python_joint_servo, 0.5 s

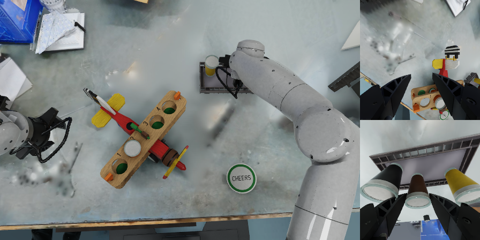R joints 15 -68 -51 -61 -18 -22 35, 657 -231 121, 49 -13 -86, 25 97 0, 52. L joints 95 45 -82 -112 157 23 43, 380 339 237, 24 -11 -96, 74 -62 26, 59. Camera 120 6 1026, 34 -2 -94, -5 -100 0
right.servo_j([0.259, -1.193, -0.892, -1.062, -0.310, -0.377, 0.613])
right.gripper.move(0.052)
left.servo_j([1.659, 0.788, -1.422, -1.959, 2.738, 0.406, 0.755])
left.gripper.move(0.059)

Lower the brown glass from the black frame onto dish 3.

right.servo_j([0.326, -1.176, -0.886, -1.092, -0.289, -0.413, 0.645])
right.gripper.move(0.011)
left.gripper.move(0.060)
